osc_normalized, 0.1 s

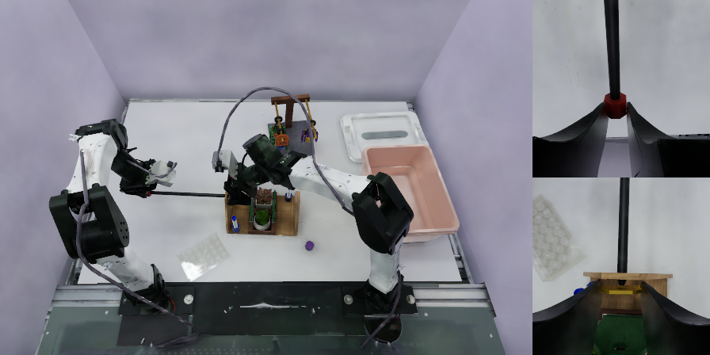R 267 105 123, -2 80 -60, 100 -3 -8, 41. L 279 352 124, -2 -34 -94, -100 5 1, 22. Camera -174 6 948, 52 0 -86, 0 -100 0

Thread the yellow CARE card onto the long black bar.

[0.000, 0.000, 0.000, 0.000, 0.000, 0.000, 1.00, 0.001, -0.014, 0.000, 0.000, 0.000, 0.000, 1.00]
